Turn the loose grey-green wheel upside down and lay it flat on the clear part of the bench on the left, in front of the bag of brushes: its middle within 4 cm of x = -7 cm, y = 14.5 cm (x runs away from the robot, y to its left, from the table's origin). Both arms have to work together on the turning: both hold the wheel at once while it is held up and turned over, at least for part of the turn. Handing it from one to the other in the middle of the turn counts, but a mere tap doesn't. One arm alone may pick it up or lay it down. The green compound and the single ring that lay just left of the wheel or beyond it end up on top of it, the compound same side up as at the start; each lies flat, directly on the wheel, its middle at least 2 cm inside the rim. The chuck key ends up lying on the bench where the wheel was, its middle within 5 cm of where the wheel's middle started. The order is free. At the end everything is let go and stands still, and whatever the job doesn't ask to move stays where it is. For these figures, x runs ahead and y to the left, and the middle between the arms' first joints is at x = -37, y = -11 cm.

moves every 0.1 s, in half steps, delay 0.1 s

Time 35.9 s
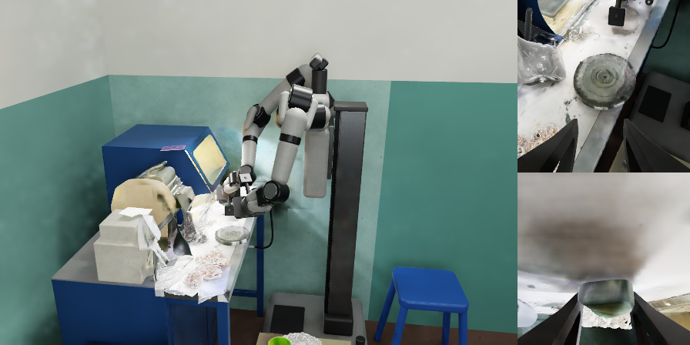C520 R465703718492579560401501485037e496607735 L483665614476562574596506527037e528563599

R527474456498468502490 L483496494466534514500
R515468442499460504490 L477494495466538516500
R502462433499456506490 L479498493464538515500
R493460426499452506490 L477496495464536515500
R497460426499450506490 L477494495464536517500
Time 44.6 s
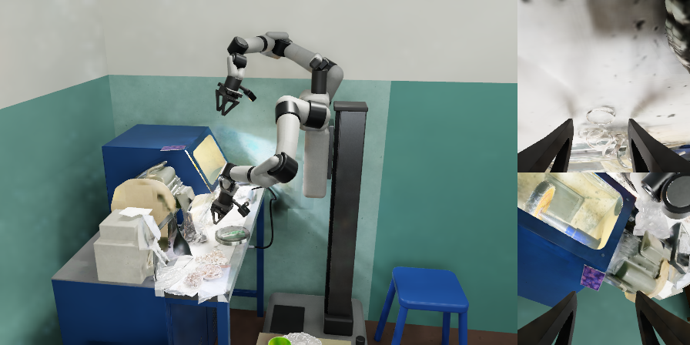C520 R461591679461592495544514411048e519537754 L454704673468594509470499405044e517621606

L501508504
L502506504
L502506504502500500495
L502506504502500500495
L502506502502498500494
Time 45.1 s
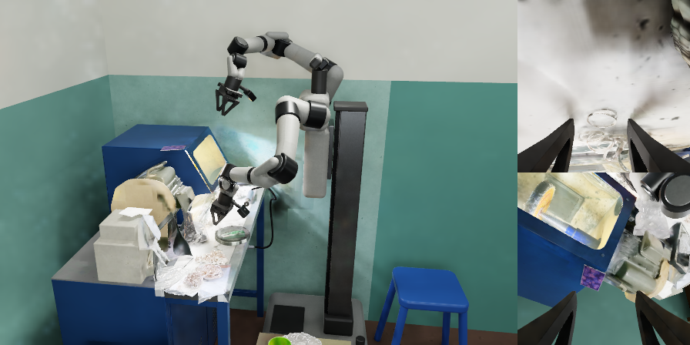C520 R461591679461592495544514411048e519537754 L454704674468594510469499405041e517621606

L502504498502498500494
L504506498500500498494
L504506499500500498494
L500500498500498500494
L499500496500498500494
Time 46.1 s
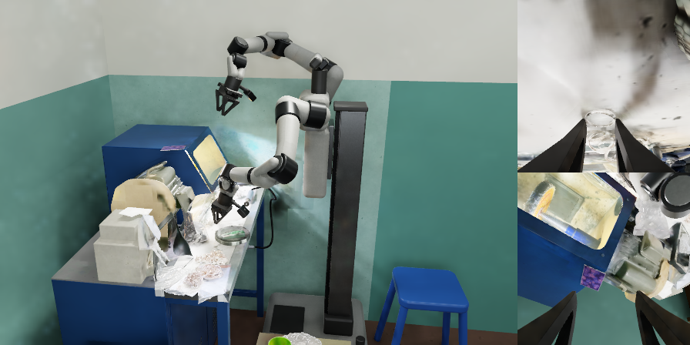C520 R461591679461592495544514411048e519537754 L454704674468594510469500405023e517622606

L502500498500500500495
L502500500500500498507
hold
hold
hold
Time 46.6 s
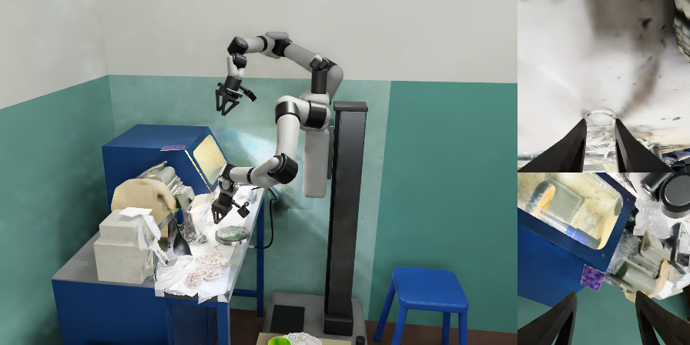C520 R461591679461592495544514411048e519537754 L454704674468594510469500405023e517621606

L502490500
L506480499
L513464490500494502500
L516454486500490502500
L522464469498478502500
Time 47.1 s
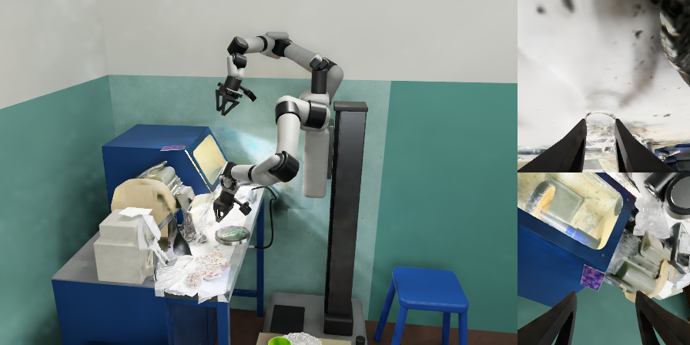C520 R461591679461592495544514411048e519537754 L457701672469595509472500404023e518618604

L524478453498468500500
L533488445498462498500
L535490445498460498500
L534488447498460500500
L536488447498462500500e514432484
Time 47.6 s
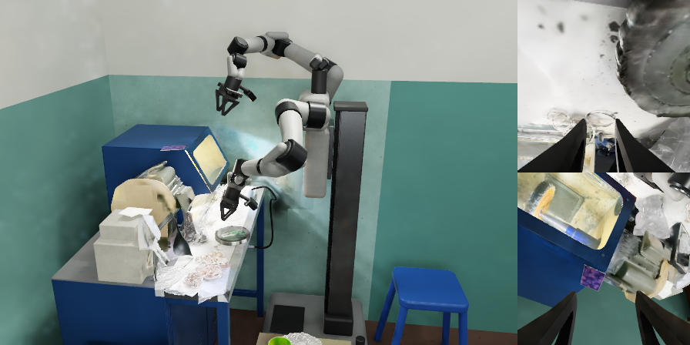C520 R461591679461592495544514411048e519537754 L462695662466594499503500400023e523606597

L536498453498472498500e509438491
L525496459498482500500
L500492472501492506500
L508504483
L507510495
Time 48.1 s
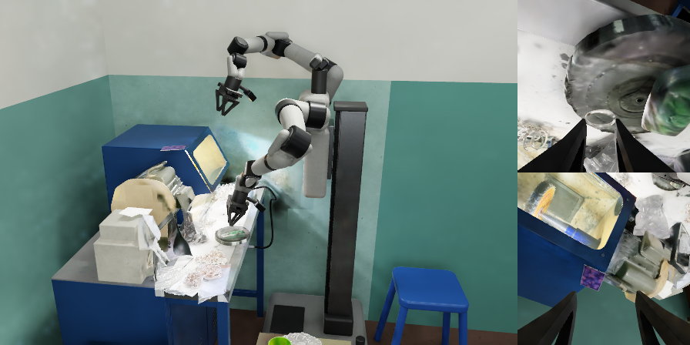C520 R461591679461592495544514411048e519537754 L470696651469595492522499402023e526595594

L502512500
L499512506
L499514506e491502507
L497508510e491498507
L483494508503502506500
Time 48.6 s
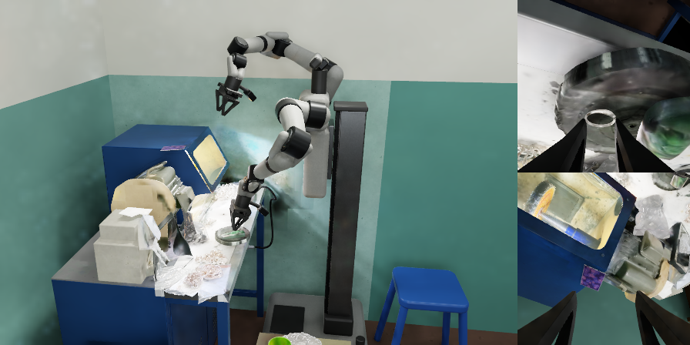C520 R461591679461592495544514411048e519537754 L473700650470595492522499403023e526596594

L500500500500500500500
L500500500500500500500
hold
hold
L499498504500502500514
L499498504500502500509
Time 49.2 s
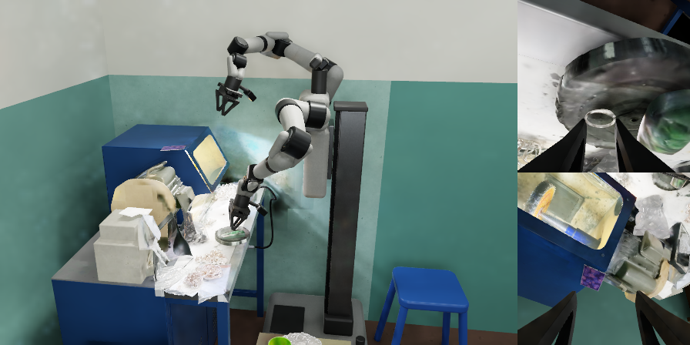C520 R461591679461592495544514411048e519537754 L472699650469595492523499403025e526596594

L500498502
L500500502
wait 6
L500490500
L498482500
L501470510500498500513
L501458524502498500513
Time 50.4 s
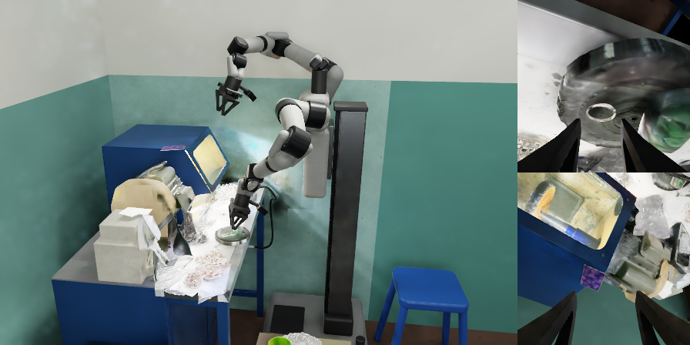C520 R461591679461592495544514411048e519537754 L472697651470595492522499402037e526596595

L503452558506500499508
L504454578506500497500
L508462614512500496500e467534522
L509470634514500496500e456552534
L498474639514500498500
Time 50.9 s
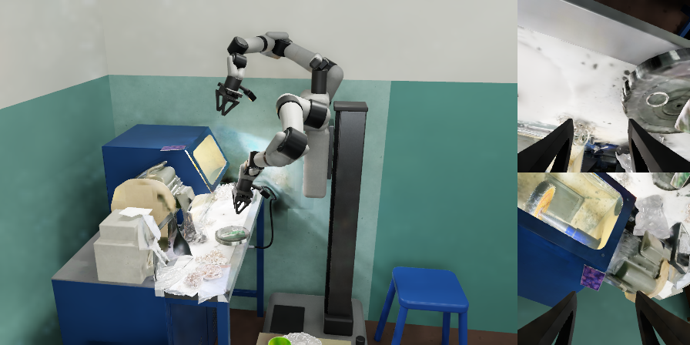C520 R461591679461592495544514411048e519537754 L477688674475597499521505402044e521601599

L491478638514498500500
L508490640514500496500
L514496641513500494500e449582575
L516498641513498494500e449572587
L508490640514500496500
